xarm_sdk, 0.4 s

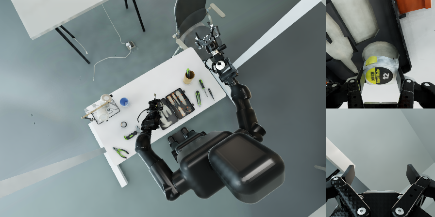R 659 -405 470, 96 4 27, -19 -64 75, 88. L 446 94 58, 29 -13 -95, 36 93 -2, 53. Camera 259 119 1180, 13 -7 -99, -53 -85 -1
right.set_servo_cartesian([658.8, -404.7, 470.5, 70.1, -37.2, 104.5])
right.set_gripper_position(850)
left.set_servo_cartesian([445.9, 93.8, 58.1, -178.8, 18.8, 159.3])
left.set_gripper_position(513)

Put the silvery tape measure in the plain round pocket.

left.set_servo_cartesian([446.6, 93.1, 45.7, -178.9, 18.8, 159.3])
left.set_gripper_position(350)
